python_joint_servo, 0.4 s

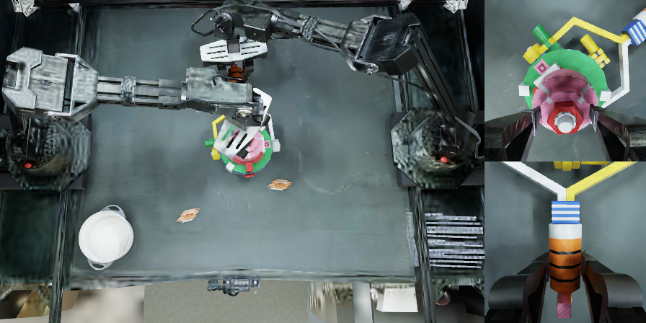R joints -25 41 -28 11 82 55, 171 11 65, -21 -3 -98, -14 99 0, 32. L joints -1 26 -16 0 79 -148, -8 -13 136, 0 -1 -100, 84 -55 0, 51. Camera -264 -1 990, 24 0 -97, -1 -100 0
right.servo_j([-0.442, 0.724, -0.493, 0.190, 1.437, 0.967])
right.gripper.move(0.032)
left.servo_j([-0.009, 0.451, -0.273, -0.002, 1.382, -2.576])
left.gripper.move(0.051)

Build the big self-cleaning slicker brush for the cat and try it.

right.servo_j([-0.441, 0.727, -0.495, 0.192, 1.440, 0.964])
right.gripper.move(0.000)
left.servo_j([-0.003, 0.450, -0.294, -0.008, 1.393, -2.147])
left.gripper.move(0.010)
